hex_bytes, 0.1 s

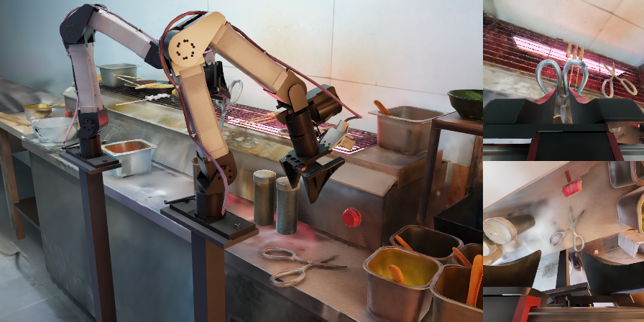R 149 411 1020, 33 93 16, 37 3 -93, 87. L -54 261 1427, 62 31 72, 79 -23 -57, 27. Camera 575, 0 32 95, 100 0 0

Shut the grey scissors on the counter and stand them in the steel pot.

76684C9137CE7F386A0007F58A472E7518B1864FFF
